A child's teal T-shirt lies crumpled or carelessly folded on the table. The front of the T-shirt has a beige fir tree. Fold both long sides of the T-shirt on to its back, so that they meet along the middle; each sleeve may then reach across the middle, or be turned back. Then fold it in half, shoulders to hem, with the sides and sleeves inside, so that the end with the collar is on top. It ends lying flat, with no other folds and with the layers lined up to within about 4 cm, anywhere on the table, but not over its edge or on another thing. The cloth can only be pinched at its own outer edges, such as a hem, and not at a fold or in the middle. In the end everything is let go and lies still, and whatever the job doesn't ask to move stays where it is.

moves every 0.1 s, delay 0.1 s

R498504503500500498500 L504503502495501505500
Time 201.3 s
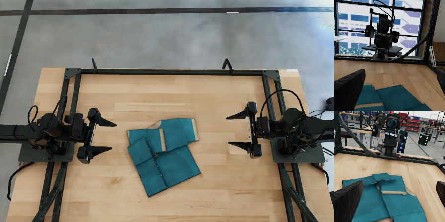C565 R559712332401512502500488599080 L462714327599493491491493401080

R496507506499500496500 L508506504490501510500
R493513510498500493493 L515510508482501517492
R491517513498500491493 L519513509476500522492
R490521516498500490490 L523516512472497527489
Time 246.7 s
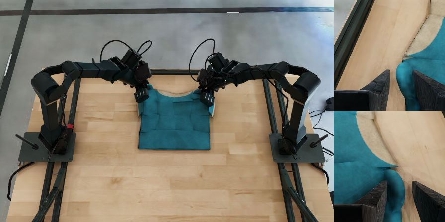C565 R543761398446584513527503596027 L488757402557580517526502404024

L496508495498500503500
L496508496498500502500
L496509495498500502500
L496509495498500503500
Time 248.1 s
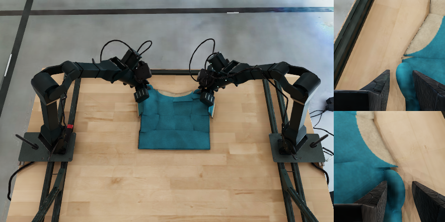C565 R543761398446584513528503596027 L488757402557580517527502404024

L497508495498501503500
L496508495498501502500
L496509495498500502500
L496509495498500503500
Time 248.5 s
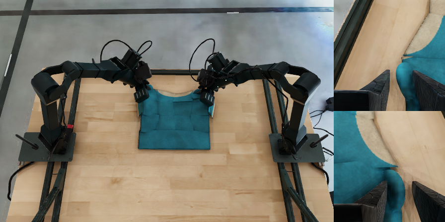C565 R543761398446584513528503596027 L488757402557580517526502404024

L497508495498500502500
L496508495
L496508495498501503500
L496508496498500503500
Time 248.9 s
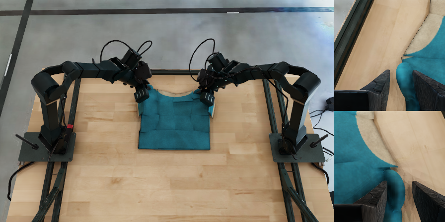C565 R543761398446584513528503596027 L488757402557580517527502404024

L496508495498500502500
L496509495498500502500
L496509495498501502500
L496508495498501503500
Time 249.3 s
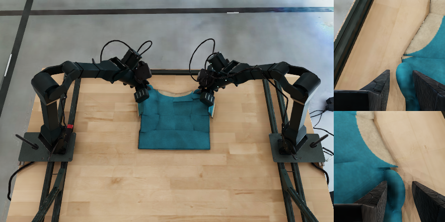C565 R543761398446584513528503596027 L488757402557580517527502404024

L496508495498500503500
L496508495498500502500
L496508496
L496508496
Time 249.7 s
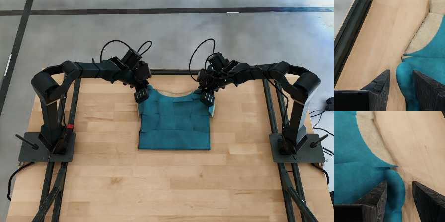C565 R543761398446584513528503596027 L488757401557581517526501404024

L497508495
L497508495498500503500
L497508495498500503500
L497508495
L496508496
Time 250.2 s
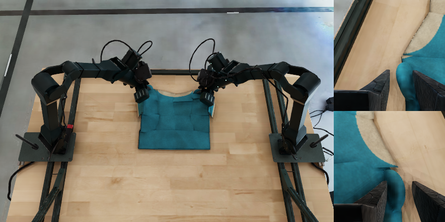C565 R543761398446584513528503596027 L488758401556581517527501404024

L496508496
R499500500498500497500 L497507495496501505500
R498500500496499494500 L498506495494501508500
R496500499493498490500 L500504495492502512500
R496500499491498487500 L501502495490503515500
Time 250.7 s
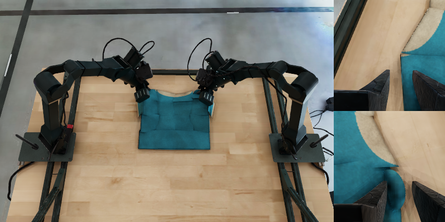C565 R543762398452587508527506596027 L487758401551585512526498403025

R493499500492499486500 L504502496491502516500
R491498501494499486500 L506501498493501516500
R489499501497499488500 L510503500497500513500
R488500502499500490500 L510505500499500511500
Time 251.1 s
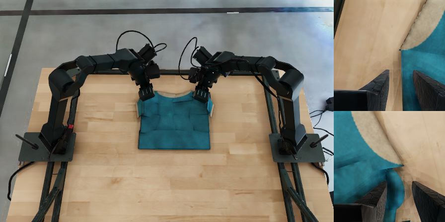C565 R541762397470595498526511596027 L489760399531595500524492403026

R490501502500500494500 L508506499499500506500
R492501502 L506505499500500503500
R496500501 L503503500
R498500501
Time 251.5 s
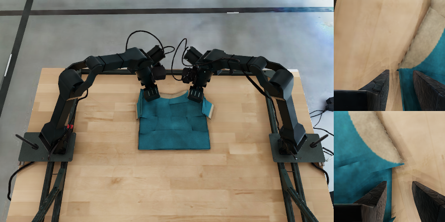C565 R537763398477597497526509596027 L492762399524597499524493403026

hold
hold
hold
hold
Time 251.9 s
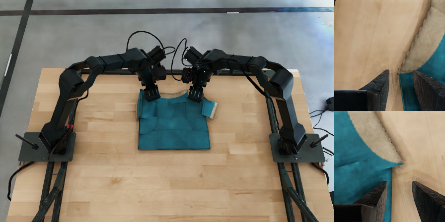C565 R537763398477597497526509596027 L492762399523597499524494403026

hold
hold
hold
hold
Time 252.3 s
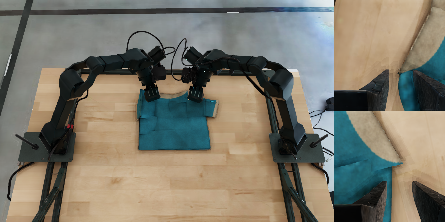C565 R537763398477597497526509596027 L492762399523597499524494403026

hold
hold
hold
hold
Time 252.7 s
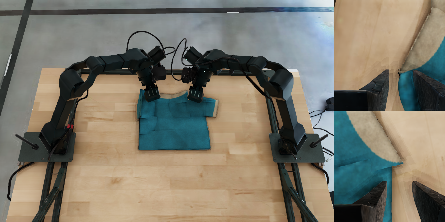C565 R537763398477597497526509596027 L492762399523597499524494403026

hold
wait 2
R502501500 L502500500
R504502500 L504502500
R505503499 L507502500
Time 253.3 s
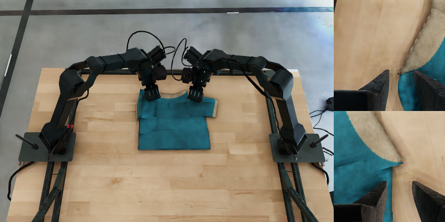C565 R537763398477597497526509596027 L493762399524597500524494403026

R507504500 L508504499
R510504500 L510503500
R512505499 L510503500
R513505499 L510502500
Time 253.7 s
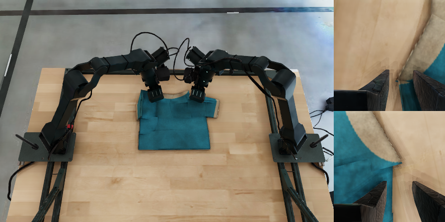C565 R540763398475597498526509596027 L497763399524597500524494403026

R514505499 L510502500
R512500500 L510502499
R513500500 L511501500
R513500500 L511502499
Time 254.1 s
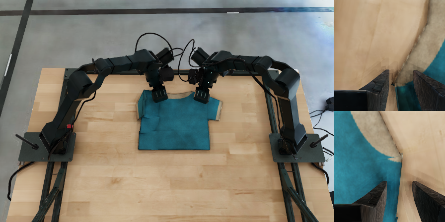C565 R545765397477597497527509596027 L501764399524597500524494403026

R512500500 L511501499
R511500499 L510500499
R511499500 L510500500
R509499499 L508501500
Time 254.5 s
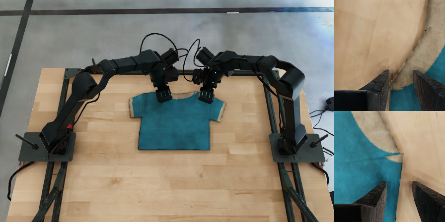C565 R550765397477597497527510596027 L506764399523597500524494403026

R507500499 L506500500
R503500500 L502500500
hold
hold
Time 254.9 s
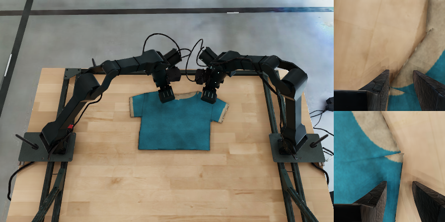C565 R551765397477597497527510596027 L507764399523597500524494403026

hold
R503490500 L496492500
R505482499501501500500 L494482500
R510470497503503504500 L484470497501500496500
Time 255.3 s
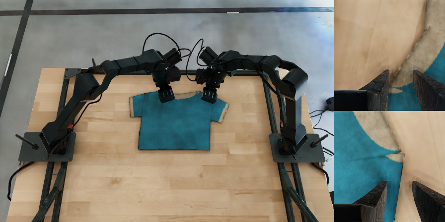C565 R553763397478597497527510596027 L506763399523597499525494403026

R514463493505505507500 L475461496503499493500
R520465489507507510500 L461461494505498489500
R523469486509509512500 L454462492506498486500
R526476485509510514500 L450472491507498485500
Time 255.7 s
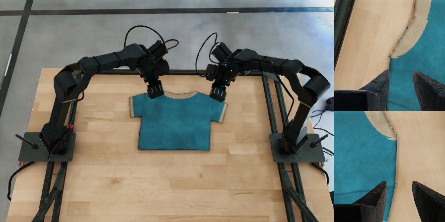C565 R559750394469595506533505594027 L495748397534594505526496404026

R526481485509510515500 L450479491507498485500
R523494486508509515500 L454498491506498486505
R521505487507507513500 L459513492505498487505
R515509490505505510505 L470519494504499491500
